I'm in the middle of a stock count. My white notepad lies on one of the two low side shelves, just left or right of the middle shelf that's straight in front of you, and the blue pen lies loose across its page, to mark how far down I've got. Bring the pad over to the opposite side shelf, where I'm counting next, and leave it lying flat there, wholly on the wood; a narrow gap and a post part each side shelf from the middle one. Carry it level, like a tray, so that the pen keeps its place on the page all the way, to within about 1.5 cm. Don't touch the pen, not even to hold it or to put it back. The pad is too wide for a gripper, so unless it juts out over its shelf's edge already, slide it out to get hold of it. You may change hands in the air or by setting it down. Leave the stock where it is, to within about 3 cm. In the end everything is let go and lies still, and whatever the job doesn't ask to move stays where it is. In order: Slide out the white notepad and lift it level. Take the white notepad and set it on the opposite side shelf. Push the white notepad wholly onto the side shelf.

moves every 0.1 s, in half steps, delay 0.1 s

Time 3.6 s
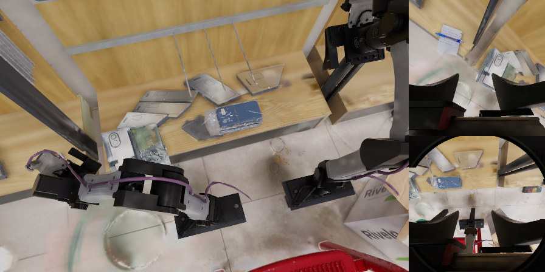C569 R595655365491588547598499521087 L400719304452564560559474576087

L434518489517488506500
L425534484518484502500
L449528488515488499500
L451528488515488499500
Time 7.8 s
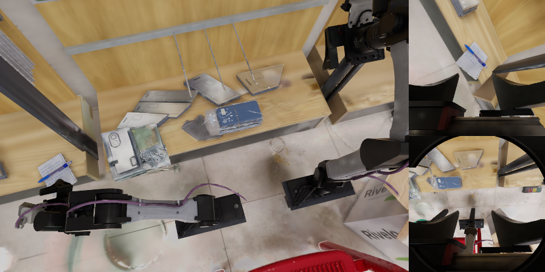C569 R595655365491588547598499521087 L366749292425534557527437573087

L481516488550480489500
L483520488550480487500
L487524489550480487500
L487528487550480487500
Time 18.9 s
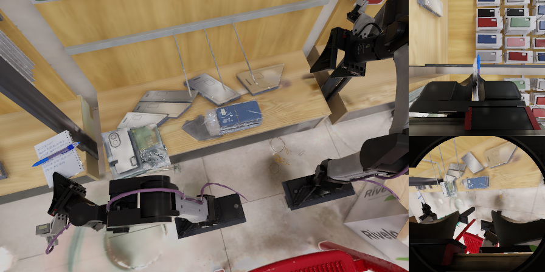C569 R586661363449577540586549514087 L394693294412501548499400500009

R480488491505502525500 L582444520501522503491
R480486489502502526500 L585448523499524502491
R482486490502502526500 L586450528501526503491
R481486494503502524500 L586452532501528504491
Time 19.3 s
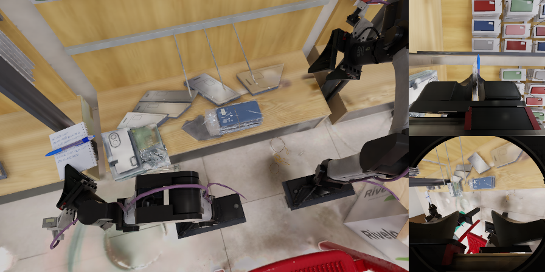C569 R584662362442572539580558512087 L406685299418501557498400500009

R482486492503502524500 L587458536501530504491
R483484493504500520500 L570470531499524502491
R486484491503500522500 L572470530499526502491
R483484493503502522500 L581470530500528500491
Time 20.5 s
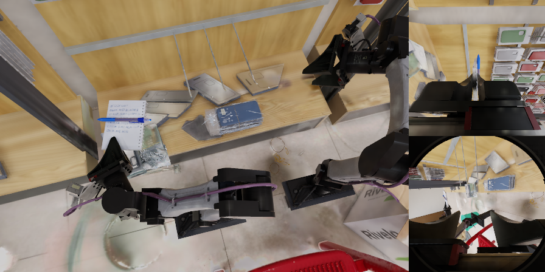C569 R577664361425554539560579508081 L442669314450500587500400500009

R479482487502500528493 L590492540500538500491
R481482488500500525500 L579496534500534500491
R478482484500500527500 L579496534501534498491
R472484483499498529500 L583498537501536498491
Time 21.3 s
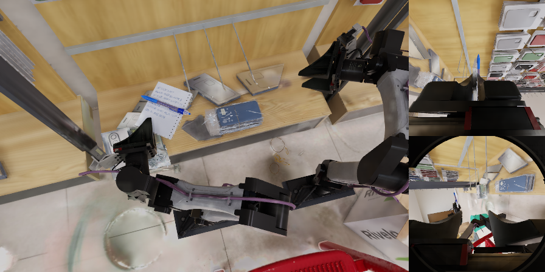C569 R573665360416537540543590506068 L466666328485499599502400499009

R470482476493496529500 L560486534501530498491
R468484475494496532500 L562488543501530498491
R473482474491496527500 L544488533501522498491
R473482472487496527493 L540482532502522501491
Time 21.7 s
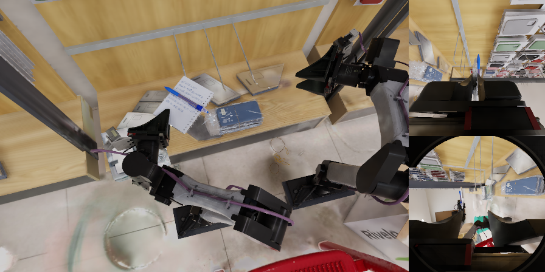C569 R570666360413527540533594506066 L478667335505500600499400500009

R473484474491496529493 L548478534503524503491
R473486472488496525500 L550476533503524505491
R471486467481494527500 L553476532503522503491
R472488470483494528500 L558476535503524503491
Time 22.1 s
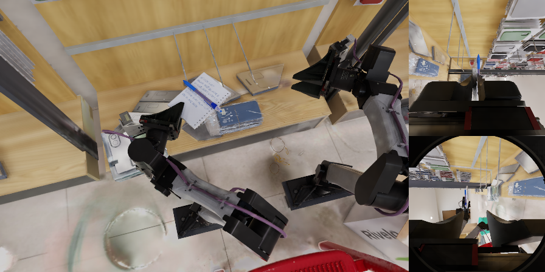C569 R566665358410517541522597508060 L489666341523500597499400501009

R474490471481494527500 L553482532503522503491
R477492474477496526500 L555480530503522503491
R478494478475498526500 L560480530505522504491
R481496481476500522500 L560478528505522504491
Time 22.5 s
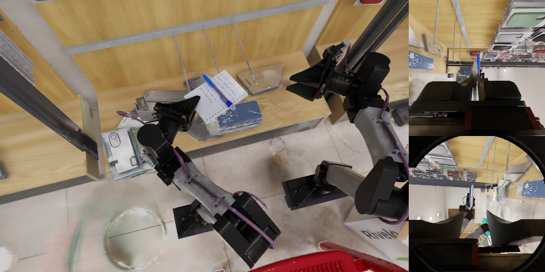C569 R563665357409506540511599509060 L501666346540501592499400501009

R483498486474500521500 L560480523504522501491
R487500494478502516500 L554480522504518501491
R490502497479502514500 L549482518504516501491
R494504500484502512500 L535480515504512501491
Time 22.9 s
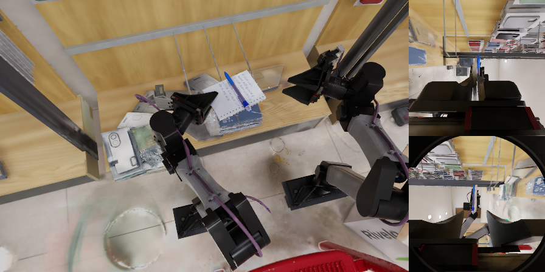C569 R561665355408502539503600503060 L511666348552501585499400502009

R496502501489502507500 L527480513504508501491
R497500501491502503500 L522480511506506502491
L518480510506504502491
L513482511504504501491
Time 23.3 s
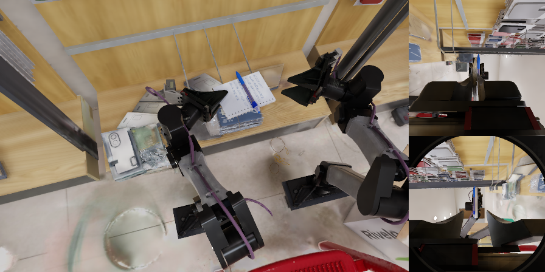C569 R561665355408501539500600498060 L518667349559501581499400503009

R498494499 L511480510
R498494499 L510480507504502501491
R498492499 L510482507504502501491
R498490499 L508482507504502501491
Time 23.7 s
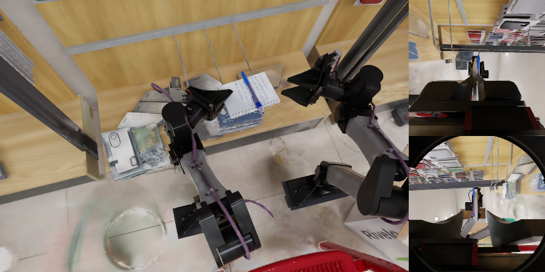C569 R561665355408501539500600496060 L521667350562501579499400503009

R498490499 L504482508
R498490499 L498482508
R498490499 L496482507
R499490497 L494482506
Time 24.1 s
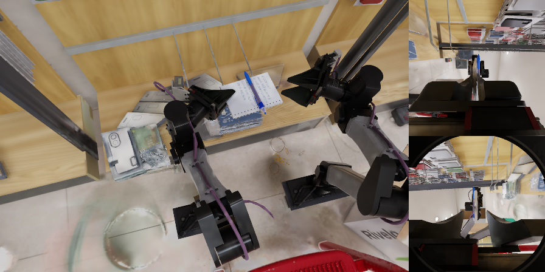C569 R561666355408501539500600496060 L522667350563502578499400503009

R498490499 L494482506
R498490499 L494482506
R498490499 L494482506
R498490499 L494482506
R498490499 L494482506
R499490497 L494486504
R498492499 L497492503
R500494500 L497496501
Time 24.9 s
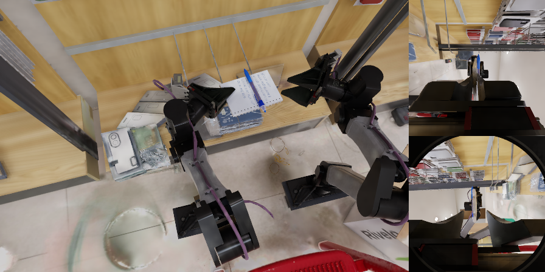C569 R561665355408501540500600496060 L522665351562501578499400501009

R499494502 L497496501
R500494500 L498496499
R500494500 L498496499
R499494502 L498496499
R499494502 L498496499
R499496502 L498496499
R499494502
R499496502
R500494500
R489486496508500501490
R476478490513498500490
R463478490510500501495
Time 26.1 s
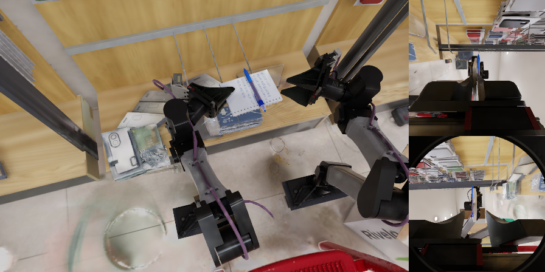C569 R559664354408500538500600499050 L522665351562501578499400501009

R459486495506502502500
R463492505
R469496511500506500500
R477496514500506500500
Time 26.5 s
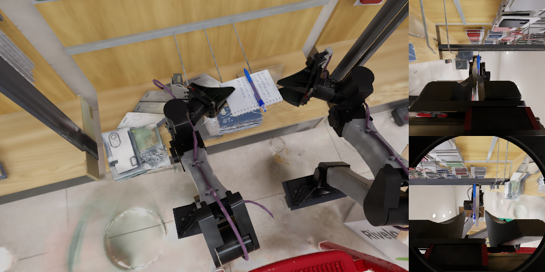C569 R551662352407499537500600501050 L522664351562501578500400501009

R485494514502506501500
R489496513502506501500
R488500511
R486504510498504499500
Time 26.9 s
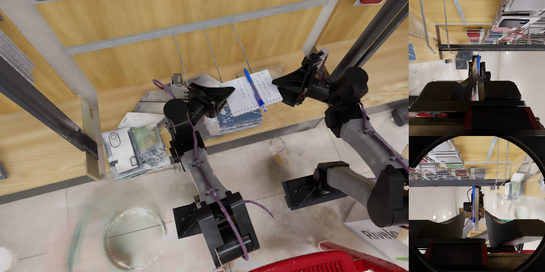C569 R549663352408500538500600500050 L522664351562501578500400501009

R486508510
R486510510496502499500
R493510510
R497508510
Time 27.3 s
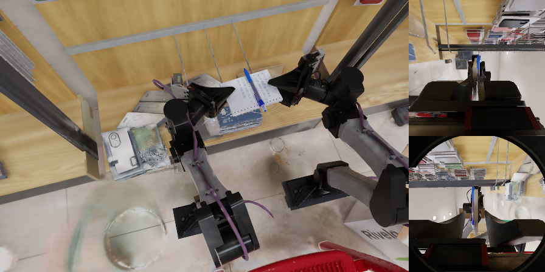C569 R547663352408500538500600499050 L522664351562501578500400501009

R499504508
R498504506
R499504504
R499504504
R499504504
R499504504
R499504504
R499504504
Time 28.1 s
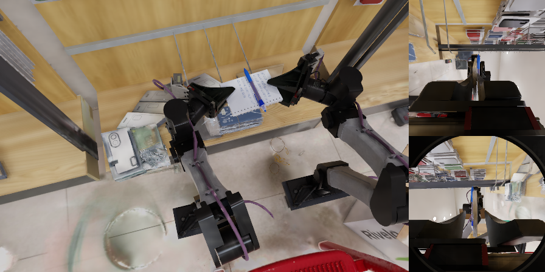C569 R547664353408501539500600498050 L522664351562501578500400501009

hold
hold
hold
R499498502502500501484
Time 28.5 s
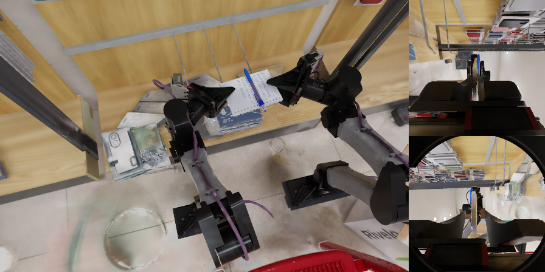C569 R547664353408501539500600497050 L522664351562501578500400501009

R500498500502500501484
R500496500502500501474
R500496500502500501482
R500496500502500501486
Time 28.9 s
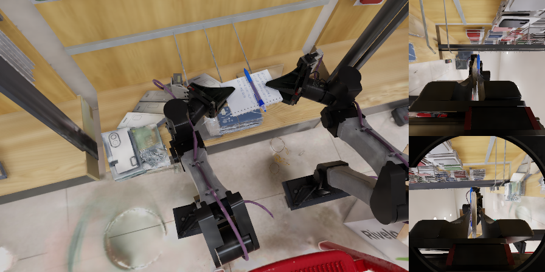C569 R546664353408501539500600497018 L522664351562501578500400501009

R500496500502500501495
R500496500502500501495
R500494500
R500494500
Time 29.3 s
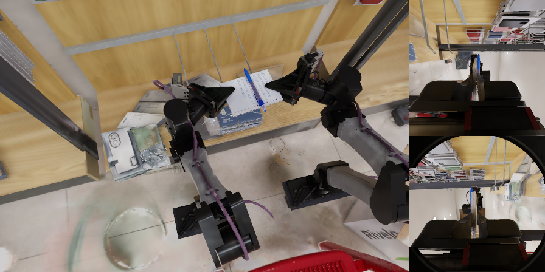C569 R546664353408501539500600498011 L522664351562501578499400501009

R500496500
R500494500
R500494500
R500494500500500500489
R500494500500500500489
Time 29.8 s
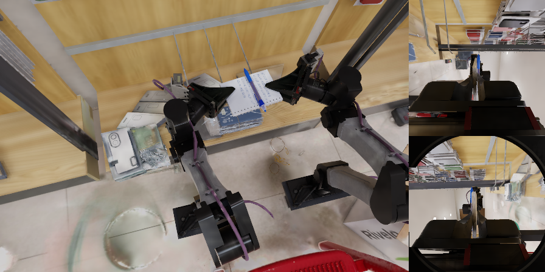C569 R546664354408501539500600498009 L522664351562501578500400501009

R500494500500500500492
R500494500500500500492
R500494500500500500492
R500494500
R500494500
R500494500
R500494500
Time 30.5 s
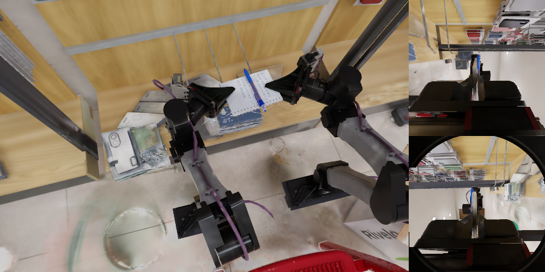C569 R546664354408501539500600498009 L522664351562501578499400501009

R501494498
R501496498
R501496498
R501496498
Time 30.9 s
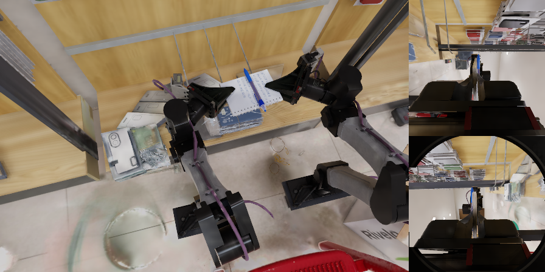C569 R546664354408501539501600498009 L522664351562501578499400502009

R501496498
R501496498
R501496498 L500498500502502501540
R501496498497500501492 L500498500504502501540
R519498506499510502492 L486502485502498501530
R536500514499518502492 L470510469498494499500
R558504529499528502492 L455514458496490499500
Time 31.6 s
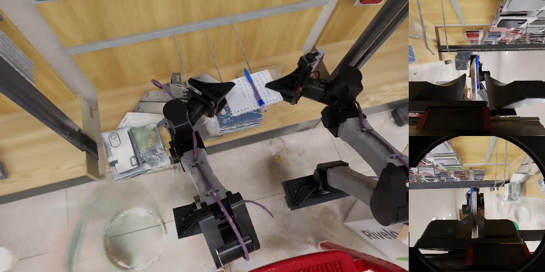C569 R547663353408501540500600499009 L520662350561499579500400498049

R574514545496538501492 L450526452492492498500
R581524549491542501492 L451534457489494494500
R584526546491544501492 L453534462489496494500
R563524533493532502492 L472534470490500493500
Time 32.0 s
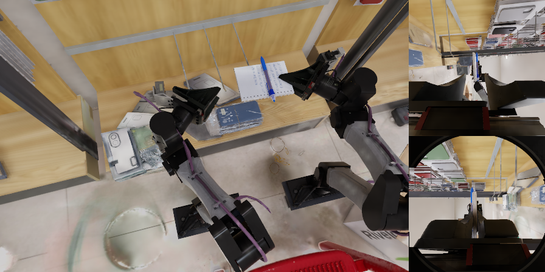C569 R558661360418499557500600501009 L510660345553498585502400496049

R566524530493532502492 L475530473490500493500
R574526530493536502492 L473528474490500493500
R564524525493532502492 L478526478492500493500
R567524521493532502492 L492524485494502494500
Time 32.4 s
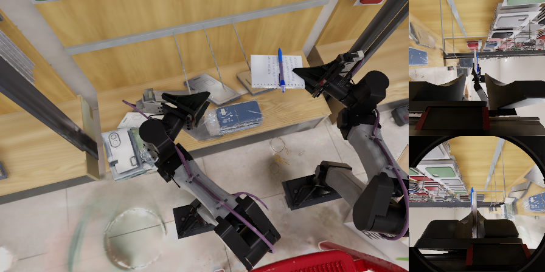C569 R570662366431499573500600501009 L503661341549499587501400498049

R577526523493536502492 L501524490494504494500
R568526518493532502492 L502524492494504494500
R571526514495532503492 L502524494493502496500
R580526513495536503492 L502524494495502496500
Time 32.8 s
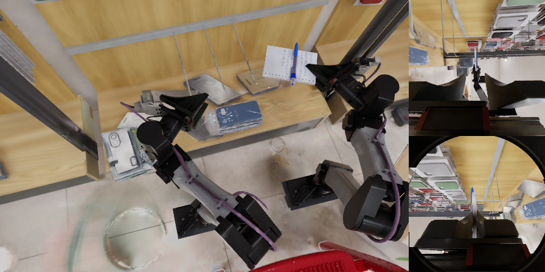C569 R580662369444500583500600501009 L503661341550499587500400499049

R570526512494530504492 L500524494
R573524509495532503492 L500522494
R580526507494536504492 L501524496495502496500
R570524506495532503492 L501524496495502496500
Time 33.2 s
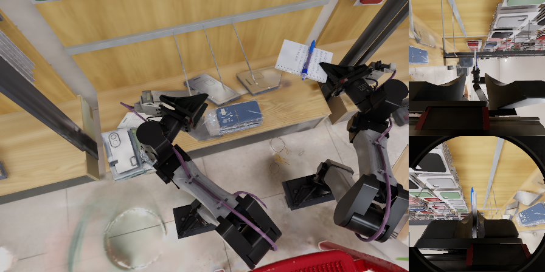C569 R590663371457500590500600501009 L503661341550499587500400499049

R573526501494532504492 L501524496495502496500
R583526497494536504492 L501524496495502496500
R570526497494532504492 L501524496495502496500
R573526494496532505492 L501524496495502496500
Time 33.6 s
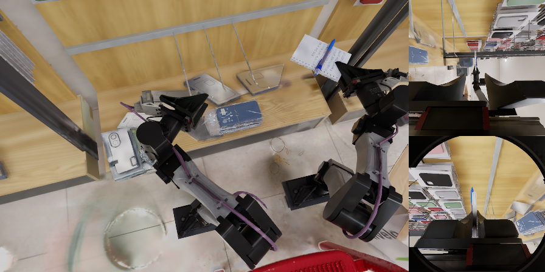C569 R602663371474499597500600501009 L503661341550499587500400499049

R582526493497534503492 L501524496495502496500
R574524492497532503492 L499520497
R574528492496532505492 L499512497
R581536490496532507492 L500510500
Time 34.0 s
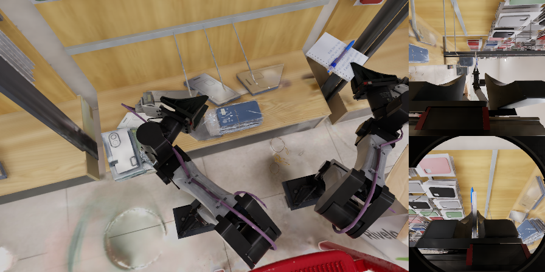C569 R613664371490500600500600500009 L503663340551499586500400500049

R581540490493532508492 L500510500
R584540487493534508492 L500508500
R586536481496536507492 L500508500
R578532481496532507492 L500508500
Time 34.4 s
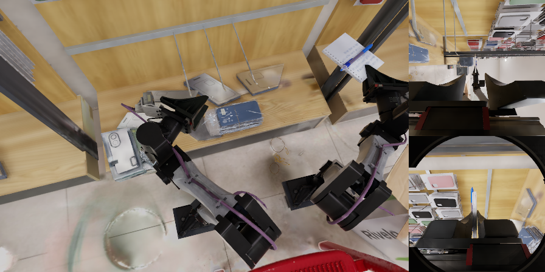C569 R625666369507500600500600500009 L503663340551500586500400500049

R581526482498532506492 L500508500
R586520481499532504492 L500510500
R590516483499532502492 L500508500
R592520483499532502492 L500506500
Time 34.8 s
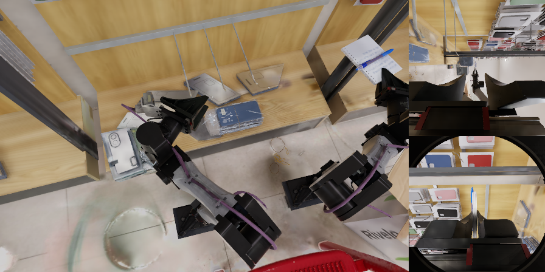C569 R639668367526501597499600499009 L503663340551500586499400500049

R593520484501532503492
R598522481501534503492
R570516485501524503492
R568520490501522503492
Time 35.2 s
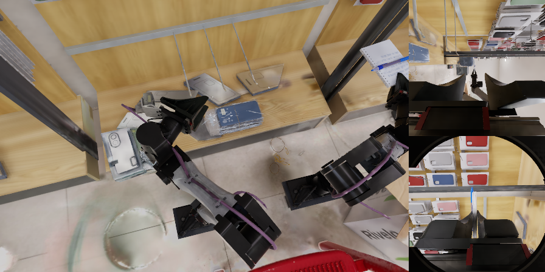C569 R652672365540502592498600499009 L503664340551500586499400500049

R575522497503520499492
R590536500499524502492
R571528495499520504492
R565530500500518500492
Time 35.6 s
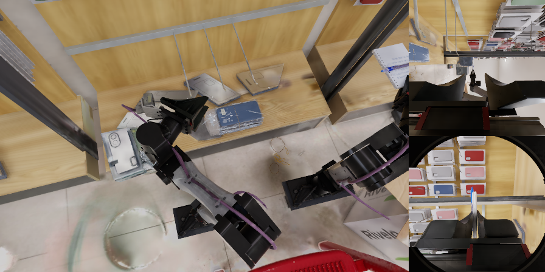C569 R661676366547502588498600499009 L503664340551500586499400501049

R568532503501516496492
R579550509498518499492
R561544501497516501492
R554546507498514499492
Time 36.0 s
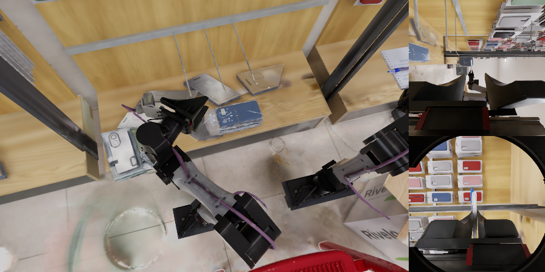C569 R671684368553503585497600498009 L503664340551500586499400501049

R555548513499512496492
R558566521498510499492
R540554513497508501492
R536554514497508501492
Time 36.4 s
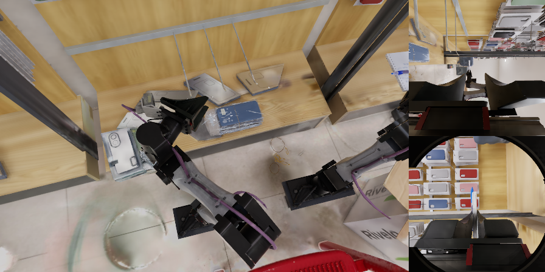C569 R679693371558503582497600498009 L503664340551500586499400501049

R538554519498506499492
R545572523496506501492
R531560514495506503492
R526558517496504501492
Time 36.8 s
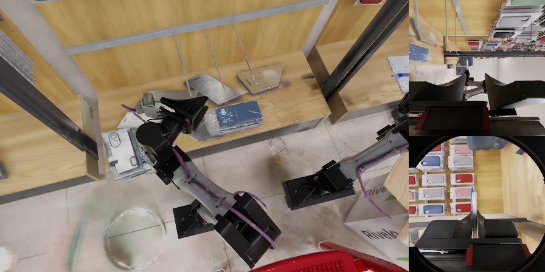C569 R685700374560504580496600498009 L503664340551500586499400501049

R528560524496502499492
R533578529494502500492
R519566519493502502492
R515564518
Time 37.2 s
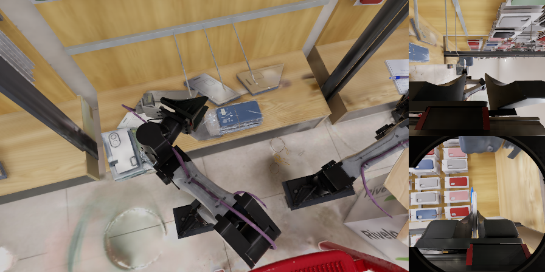C569 R690710378561507579494600496009 L503664340551500586499400501049

R518564523496500499492
R521584528493500502492
R511570518492500504492
R508570515493498502492
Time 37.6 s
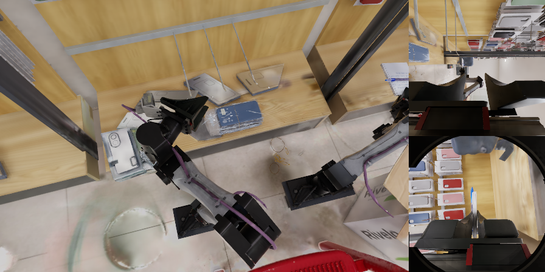C569 R693720382561509579493600494009 L503664340551500586499400501049

R507574517
R506594521493498502492
R498578514492498504492
R494574511493496502492
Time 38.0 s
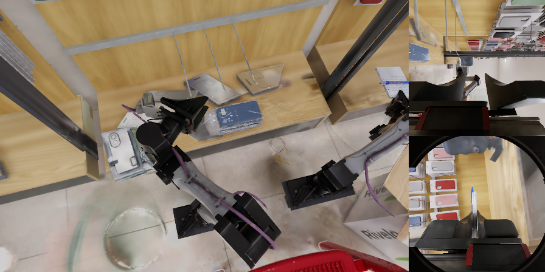C569 R695731386560512579492599491009 L503664340551500586499400501049

R496570511496494501492
R494582511493492502492
R487580508492490504492
R486552504495492503492
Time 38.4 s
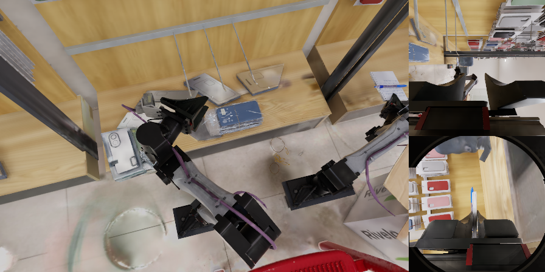C569 R696741388559514580491599489009 L503664340551500586499400501049

R484544503496492501492
R482544503497492503492
R482550503495492503492
R481548500495492503492
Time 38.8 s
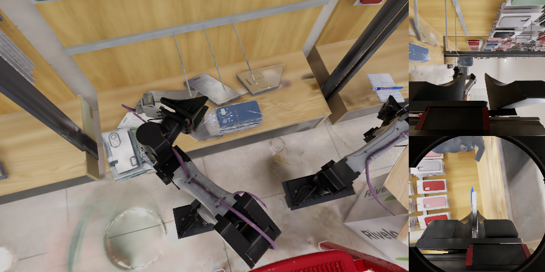C569 R697746389558515580490599488009 L503664340551500586499400501049

R481542500495492503492
R481538500497492503492
R482540498497492503492
R482542498497492503492
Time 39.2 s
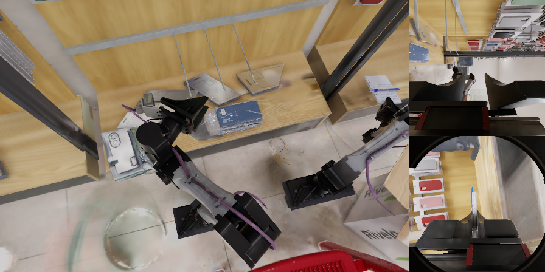C569 R696750389557516581490599487009 L503664340551500586499400501049

R482538498497492503492
R482530496497494503492
R482524496497494501492
R484522497497494501492
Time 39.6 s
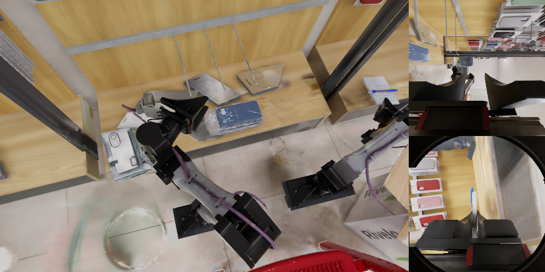C569 R696752389556517581490599487009 L503664340551500586499400501049

R484522497497494501492
R482522496497494501492
R483524494497494503492
R483524494497496503492
R483524494497496503492
R483524494497496503492
R483524494497496503492
R483524494497496503492
R485522495497496501492
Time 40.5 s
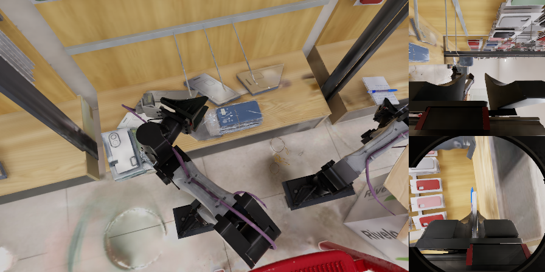C569 R696752389556517581489598486009 L503664340551500586499400501049

R489514496
R492504498
R496498501
R496498499
